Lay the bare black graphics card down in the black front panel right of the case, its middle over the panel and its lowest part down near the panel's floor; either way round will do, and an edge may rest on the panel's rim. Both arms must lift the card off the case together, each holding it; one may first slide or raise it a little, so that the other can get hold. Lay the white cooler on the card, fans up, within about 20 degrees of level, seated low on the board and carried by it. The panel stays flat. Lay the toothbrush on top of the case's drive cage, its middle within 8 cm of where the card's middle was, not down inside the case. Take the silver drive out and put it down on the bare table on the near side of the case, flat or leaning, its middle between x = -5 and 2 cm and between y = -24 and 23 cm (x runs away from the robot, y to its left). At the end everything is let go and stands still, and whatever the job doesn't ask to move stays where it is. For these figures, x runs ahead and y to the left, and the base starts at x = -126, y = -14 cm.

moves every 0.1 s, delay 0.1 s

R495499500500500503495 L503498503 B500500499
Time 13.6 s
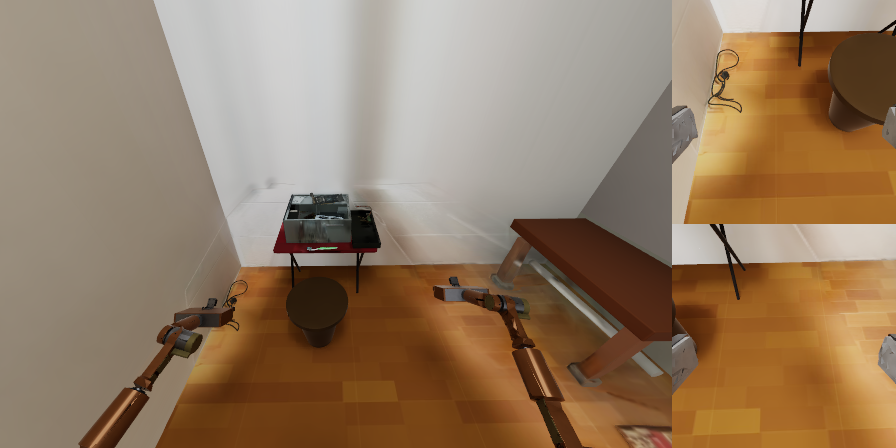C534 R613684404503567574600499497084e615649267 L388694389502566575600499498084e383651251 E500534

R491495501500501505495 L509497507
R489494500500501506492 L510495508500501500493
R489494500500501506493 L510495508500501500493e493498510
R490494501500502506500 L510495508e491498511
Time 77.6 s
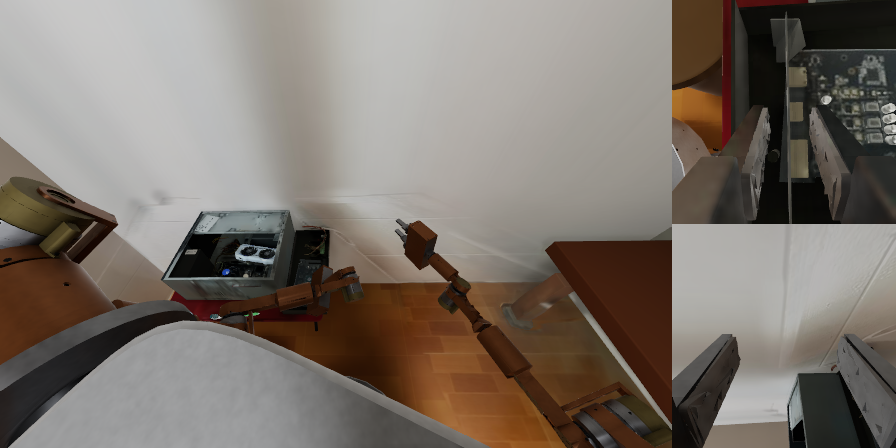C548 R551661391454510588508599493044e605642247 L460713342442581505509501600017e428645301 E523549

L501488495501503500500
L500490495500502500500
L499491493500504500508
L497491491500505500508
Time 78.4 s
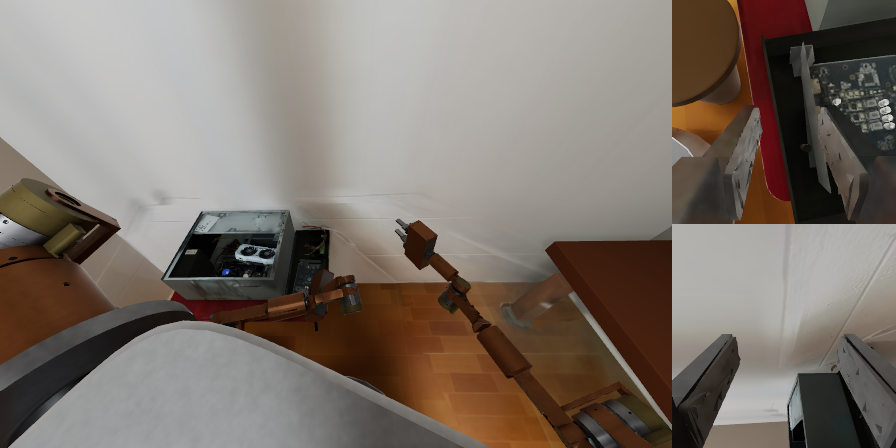C548 R551661391454510588508599493044e605642247 L460704336444582514522499597025e422647296 E523549

L497494494500503501500
L496494494501505500500
L495492492501507500500
L493492490501508500500e484501501
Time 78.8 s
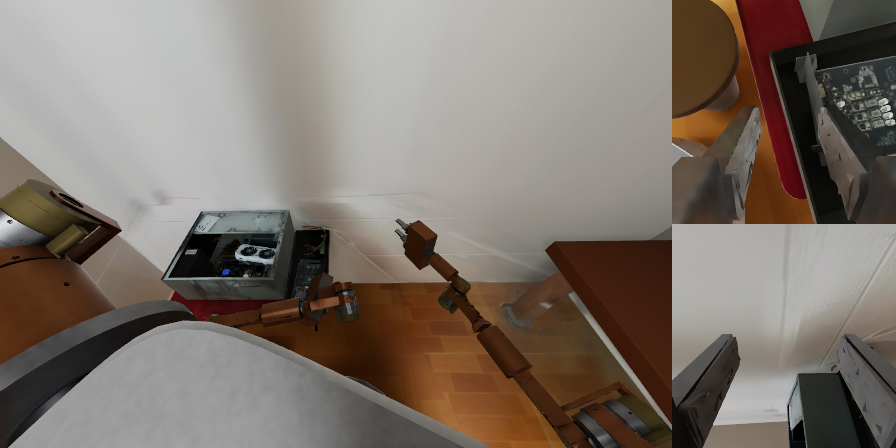C548 R551661391454510588508599493044e605642247 L458701333445581519530498595025e418647294 E523549

L493492491501508500500e483501503
L495494494500505501500
L493497496501508500500
L489499496502513500500
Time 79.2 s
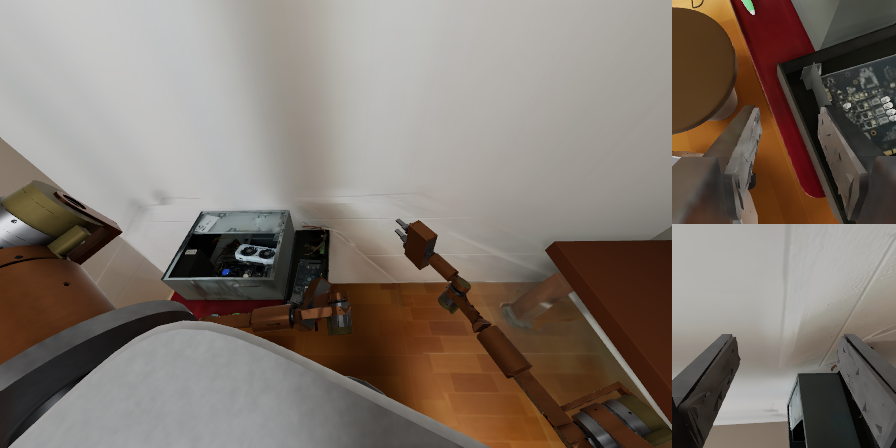C548 R551661391455510588508599493044e605642247 L456698330448581527542497591025e412648294 E523549

L489500496501511501500
L489500497501511500500
L487500497501514500500
L489500498501510501500e479498509
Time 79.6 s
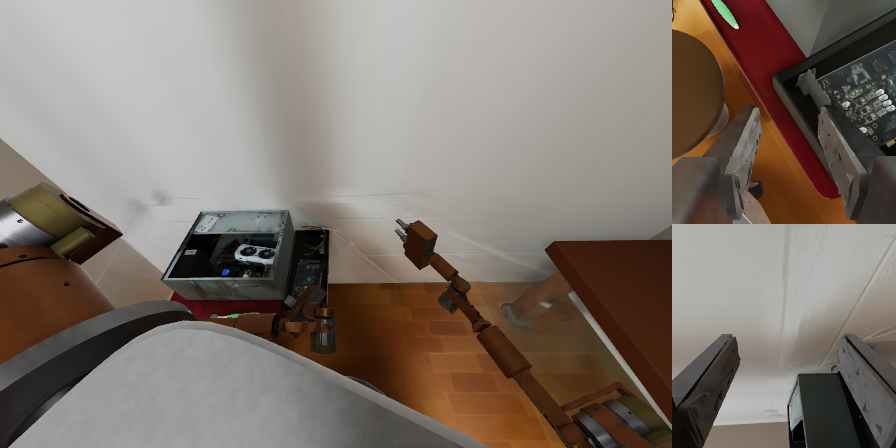C548 R551661391454510588508599493044e605642247 L452698328453580536556496582025e403648294 E523549

L490500498501510500500e479497510
L488500498502514500500
L489501498502510501500
L490500497501510501500
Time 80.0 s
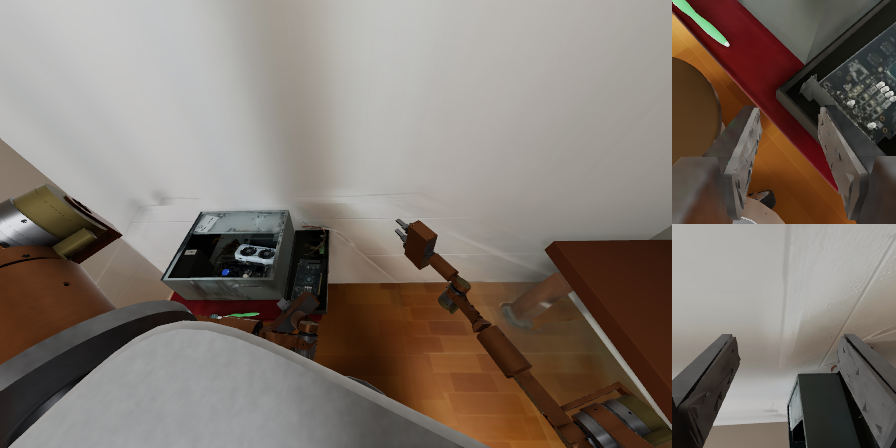C548 R551661391454510588508599493044e605642247 L446698327459579546571495571025e391646297 E523549

L488500497501514500500
L489501498501510500500
L489500497501510500500
L488500497501514500500
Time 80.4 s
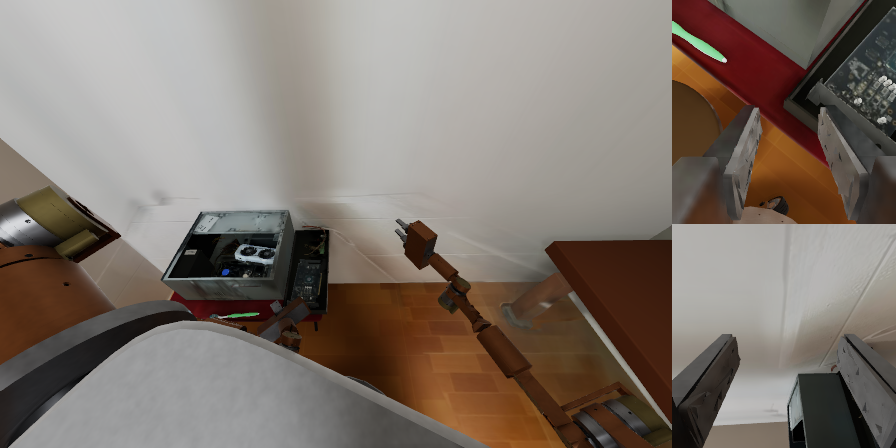C548 R551661391454510588508599493044e605642247 L443698326468578553581494558025e383644299 E523549

L489500498501510501500
L489500498502509501500
L488500498502512500500
L488501499501511500500e474490501
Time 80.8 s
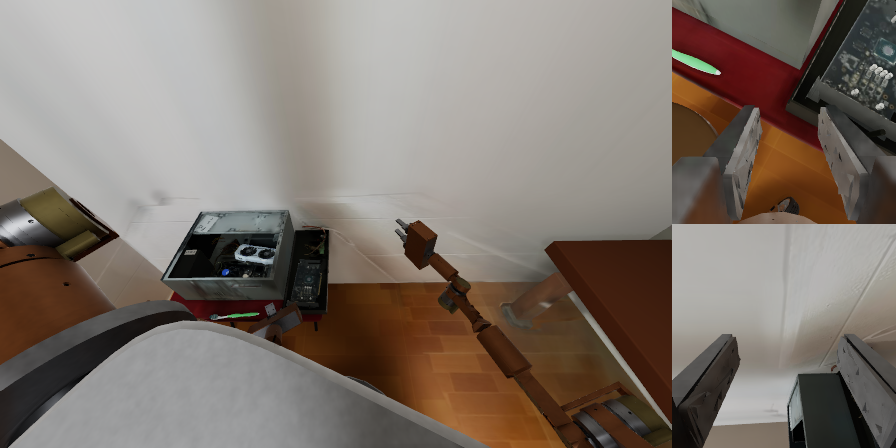C548 R551661391454510588508599493044e605642247 L439698325478577559590493543025e374641302 E523549

L488501500501510501500e475490499
L486501499501510501500
L485501500501510500500
L489501500501507500500
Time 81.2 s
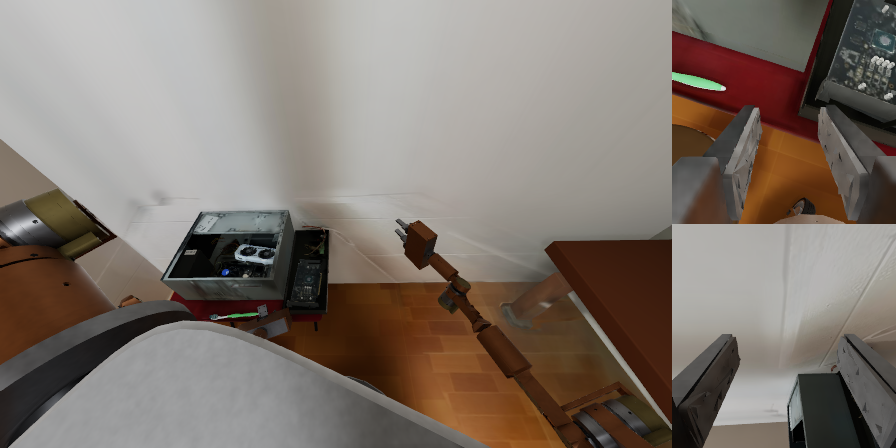C548 R551661391454510588508599493044e605642247 L434698325487576563596493528025e363636304 E523549

L489501501501507501500
L488501500501510500500
L485501501501510500500e474483503
L488501501500507501500e479487498
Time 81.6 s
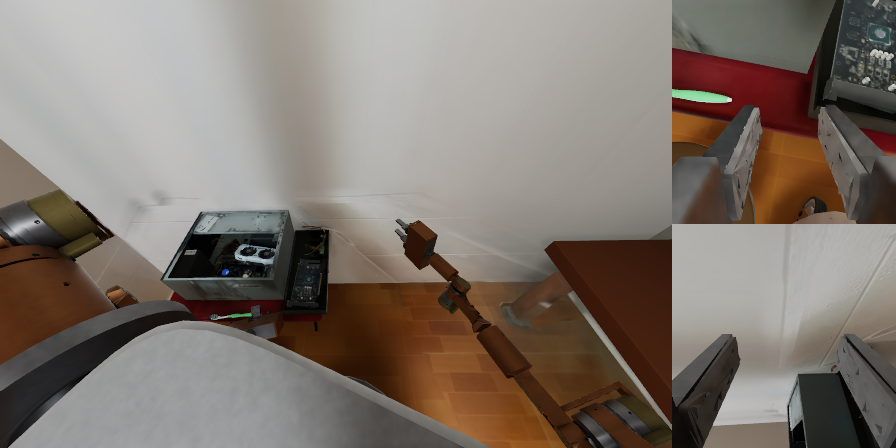C548 R551661391454510588508599493044e605642247 L429699325496575566599493515025e355631308 E523549

L488502500500507501500
L487502501501509500500
L485501501501510500500
L488501500501508500500
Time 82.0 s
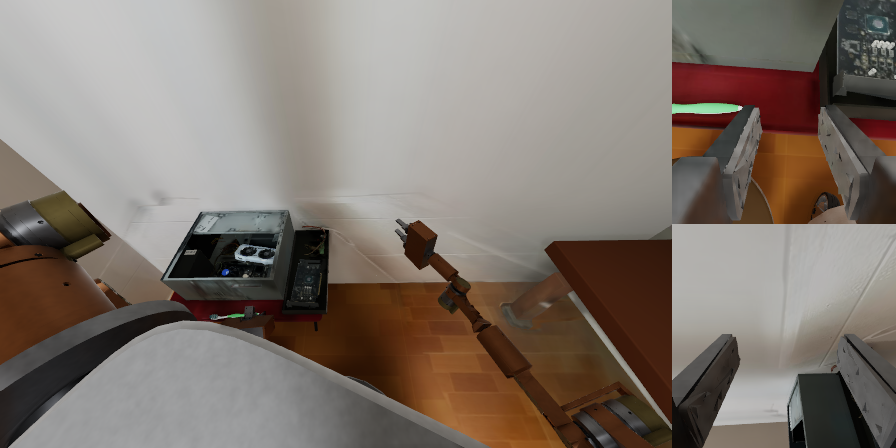C548 R551661391454510588508599493044e605642247 L424699325504575566600493502025e346624309 E523549

L488501501501508501505e482485500
L487501501501509500505e480482501
L484501500501509500500
L488501500501508501500
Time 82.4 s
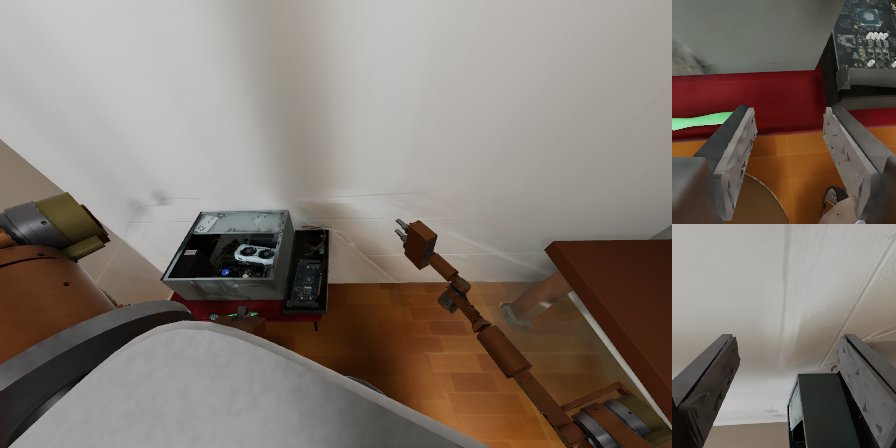C548 R551661391454510588508599493044e605642247 L418699325514574566599493486029e338615312 E523549

L489501501501508501500
L487501501501509500500
L485501501501509500500e483479504
L488501500501508500500e486483500
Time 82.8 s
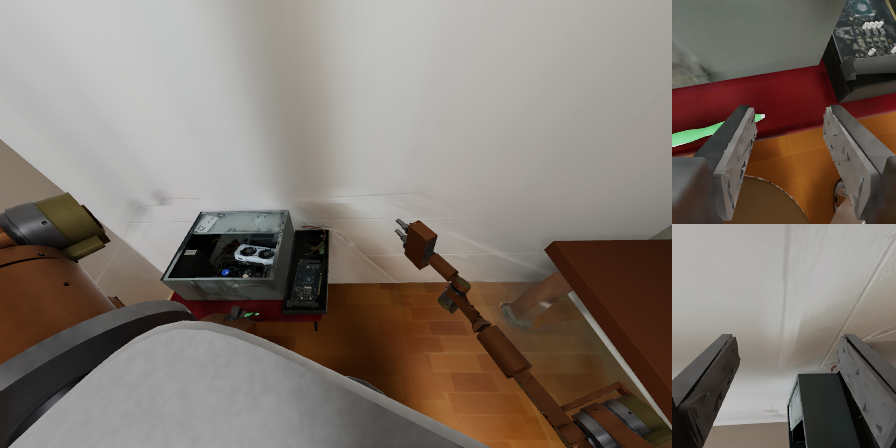C548 R551661391454510588508599493044e605642247 L414700325523573564596493473029e332608316 E523549

L488501500501508501500
L487501500501509501500
L486502500501510500500
L489501501501508500500
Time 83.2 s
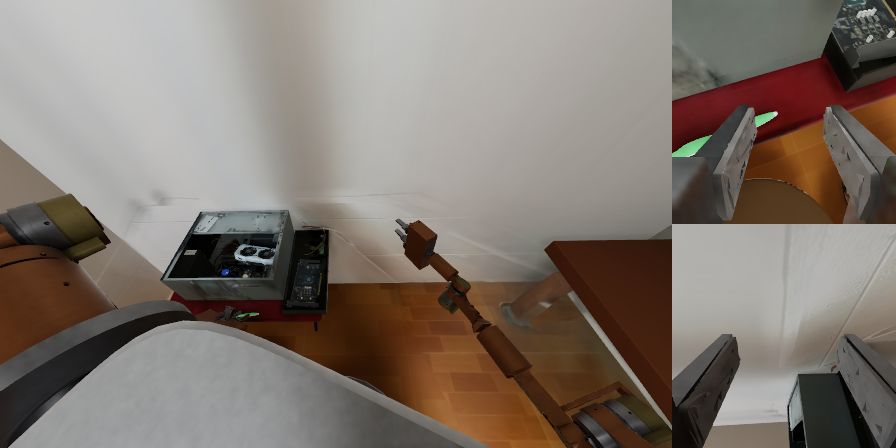C548 R551661391454510588508599493044e605642247 L408701325531572562592494460029e328600319 E523549

L489501501501507500500
L487501501501509500500
L485501501501510501500e491481505
L489501501501508500500e492485502
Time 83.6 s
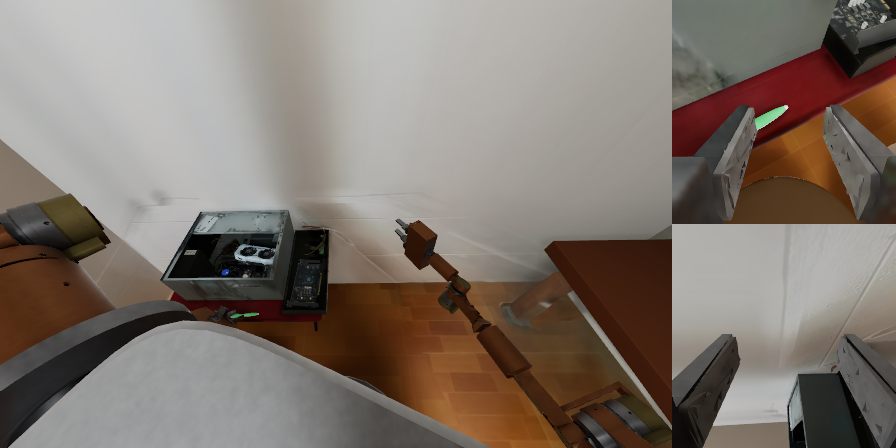C548 R551661391454510588508599493044e605642247 L403701326539571558585495448029e325594322 E523549

L488501500501507500506
L487501500501509500506
L486502501501510501500
L489501501501508501500
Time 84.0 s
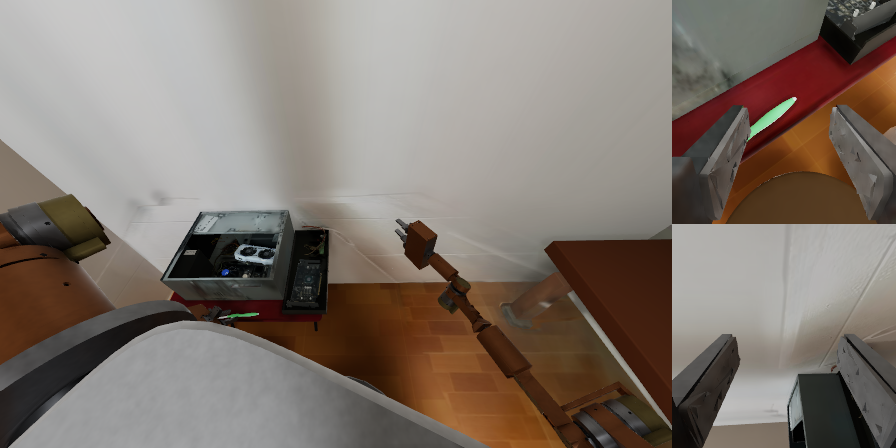C548 R551661391454510588508599493044e605642247 L399701326545571554579496439035e323588324 E523549

L490502502500508500500
L488504503501509500500
L487504504502509500500
L489503502501508500500
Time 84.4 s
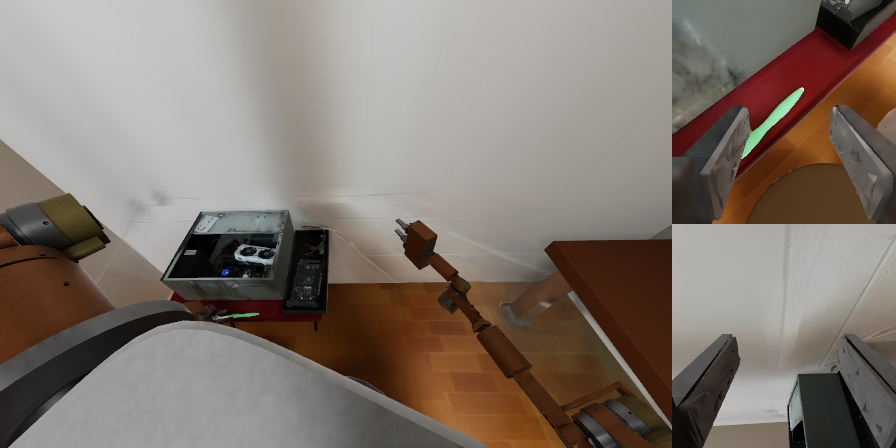C548 R551661391454510588508599493044e605642247 L394703326552570549571497429035e323584328 E523549

L490504504500507501505
L491505504500507500505
L491504504501507500500
L492503503501506500500
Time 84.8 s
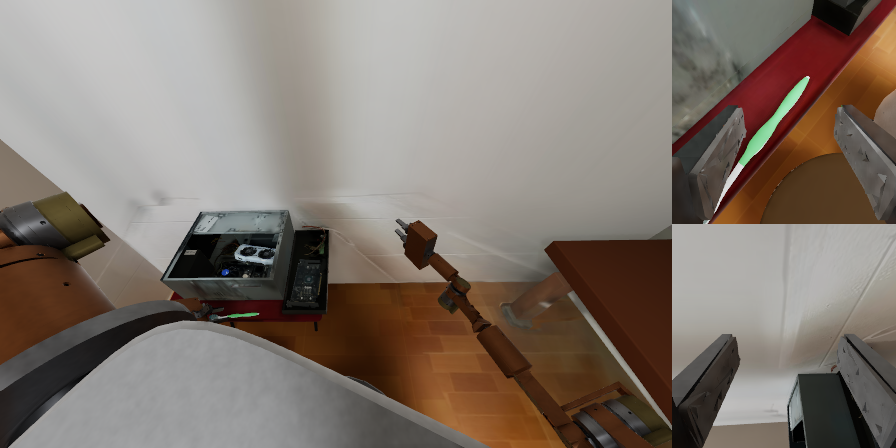C548 R551661391454510588508599493044e605642247 L390705328557570543562497422039e323581330 E523549

L492503503501505500500
L495503502501504500500
L495502503500504500500
L495502503500504500500
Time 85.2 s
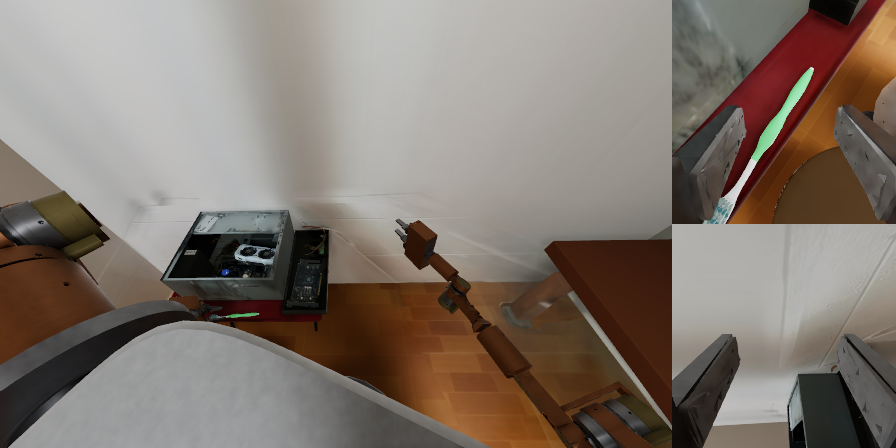C548 R551661391454510588508599493044e605642247 L387706329561569539555498417039e323580332 E523549

L495502503501504500500
L496502501500504500500
L496502501500503500500
L496502502500502500500
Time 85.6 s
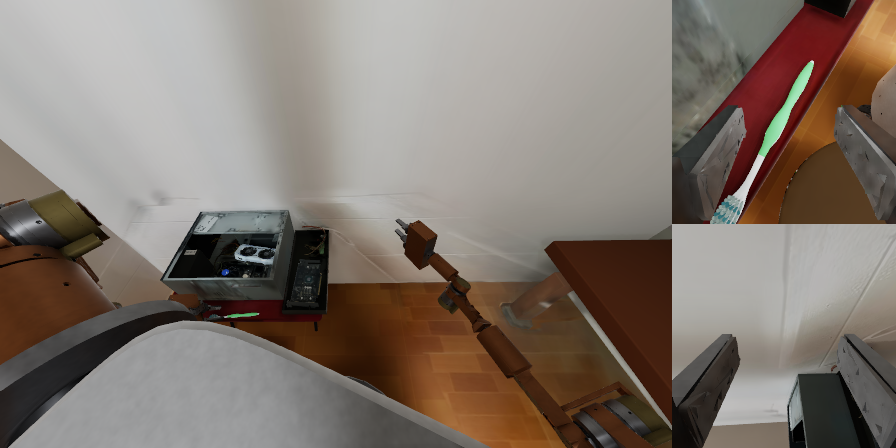C548 R551661391454510588508599493044e605642247 L385707330563569536551499414039e324579334 E523549

L496502502500502500500
L497501502501503500500
L497501501501503500500
L497501501500502500500
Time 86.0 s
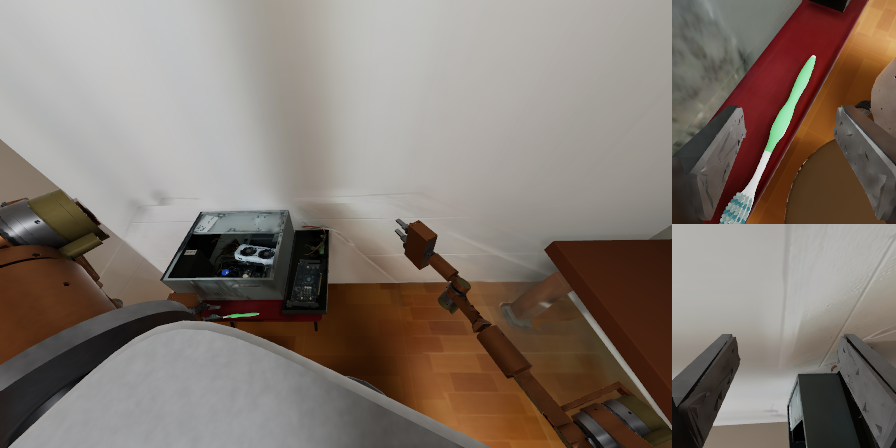C548 R551661391454510588508599493044e605642247 L384708330564569534548499412039e324579334 E523549

L498501501
L497501501500502500500
L497502501500503500500
L497502502500503500500e505501508
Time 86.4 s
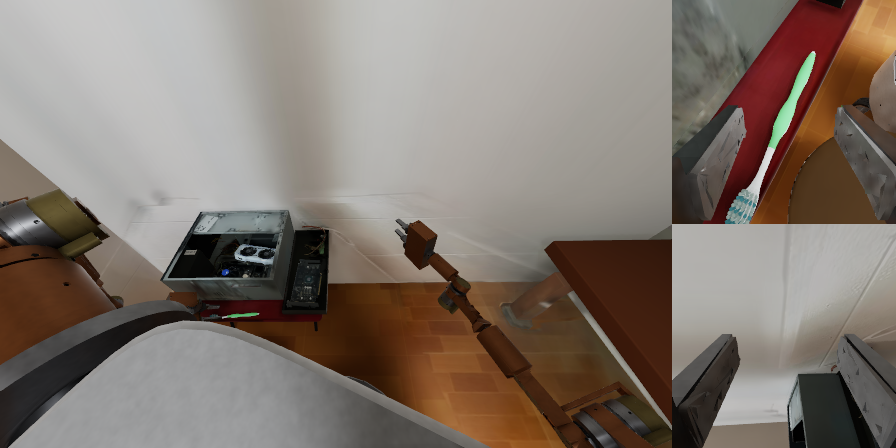C548 R551661391454510588508599493044e605642247 L382708331565569532544500410039e325579335 E523549

L497501502500502500500e505501508
L497501502501502500500
L498500501
hold
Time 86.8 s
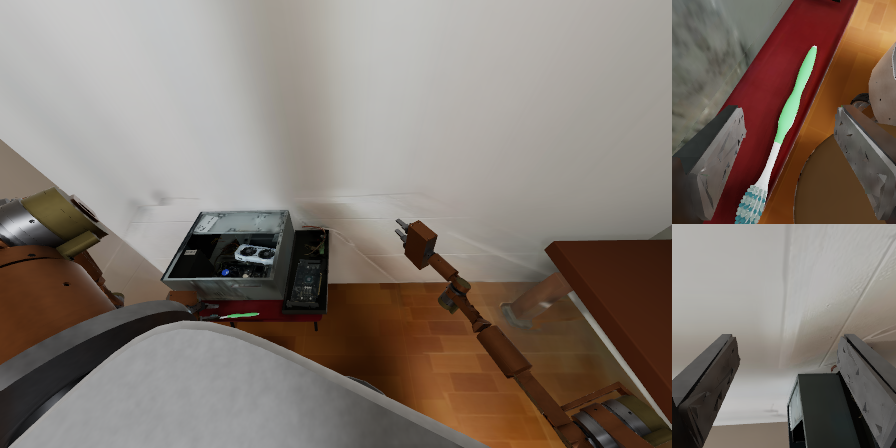C548 R551661391454510588508599493044e605642247 L381709331566569530541500409039e326579337 E523549

hold
hold
L501501501500496500500
L502502501500492500500
L501503501500487500500
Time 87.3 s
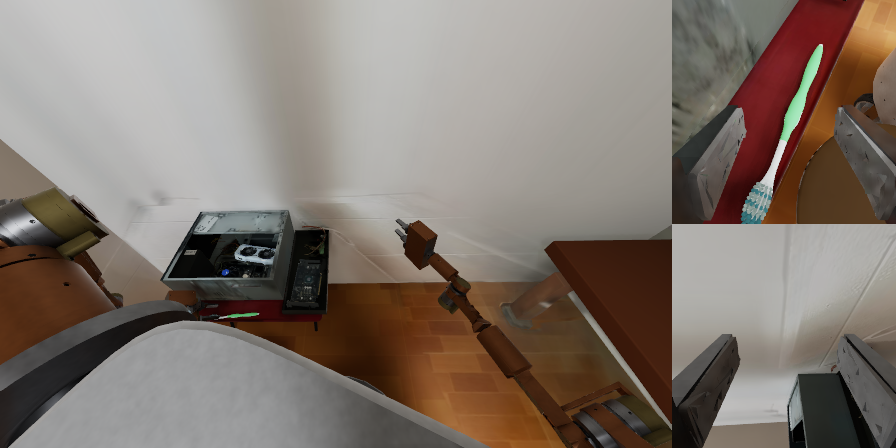C548 R551661391454510588508599493044e605642247 L380709332564569534547501411039e325580336 E523549

L502503501499484500500
L502504500499483500500
L502504500500483500500
L503504499500483500500
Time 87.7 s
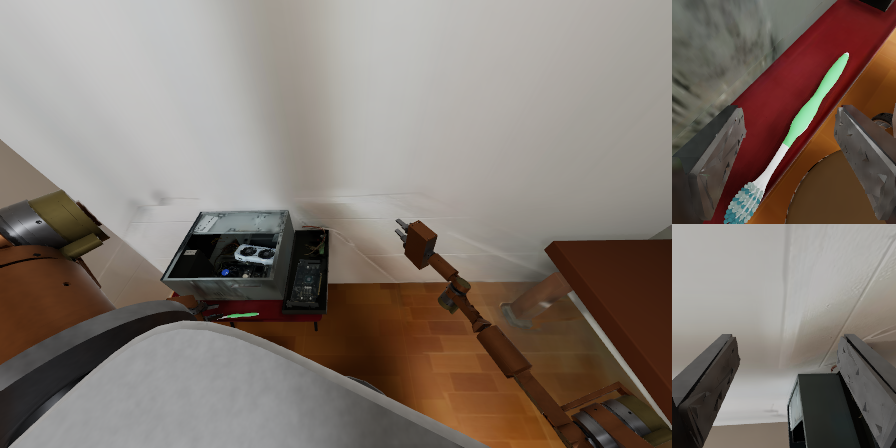C548 R551661391454510588508599493044e605642247 L381710333555569547565501424039e325584331 E523549

L503504500500482500500
L502504500499482500500
L503504499499483500500
L503504500500483500500
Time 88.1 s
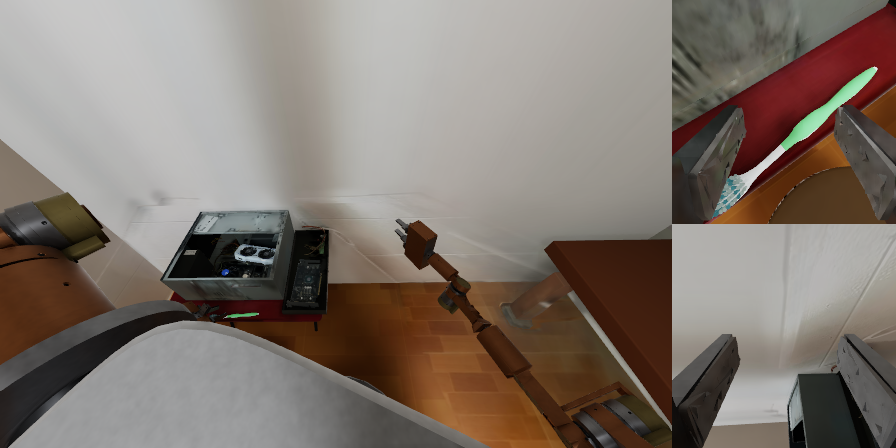C548 R551661391454510588508599493044e605642247 L382712333538569561585501447039e325591324 E523549

L503504500500483500500
L503504500500483500500
L502504500500483500500e501516477
L502504500500482500500e501516475
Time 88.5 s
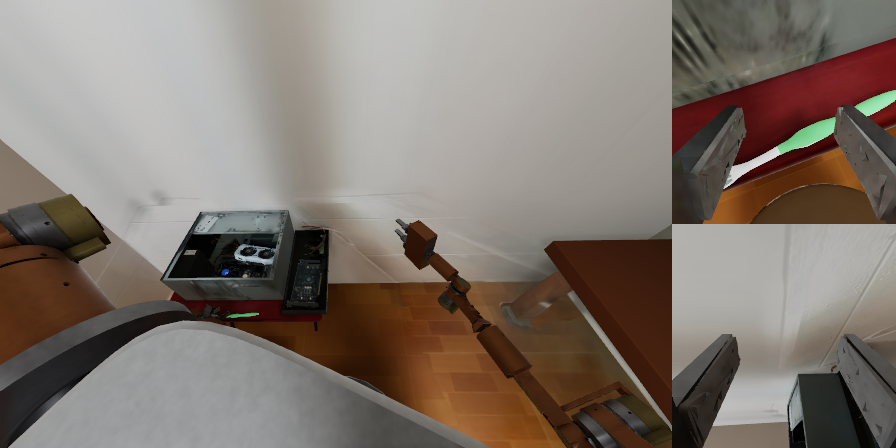C548 R551661391454510588508599493044e605642247 L384714334521569570595501470039e326599318 E523549

L502504498499482500500
L503504499499483500500
L503504500500483499500
L503504500500483499500
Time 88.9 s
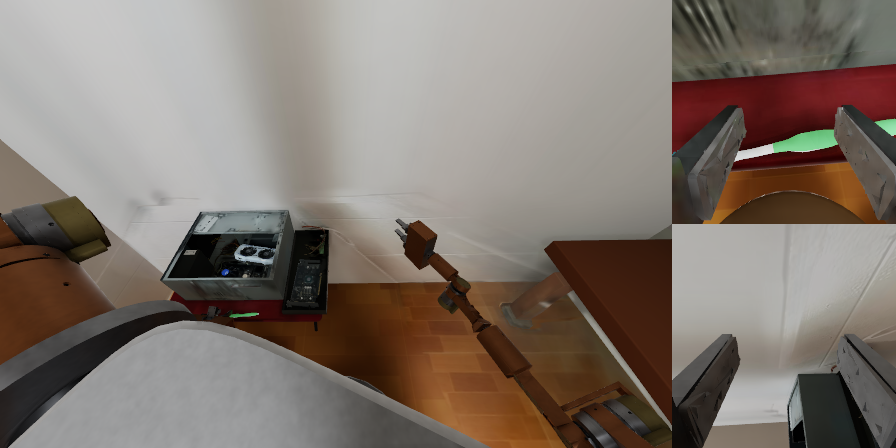C548 R551661391454510588508599493044e605642247 L384715334504569572600501494039e328606310 E523549

L503504500500483500500
L504504500500482500500e511520477
L504504500500482500500e512520476
L503504499500483500500
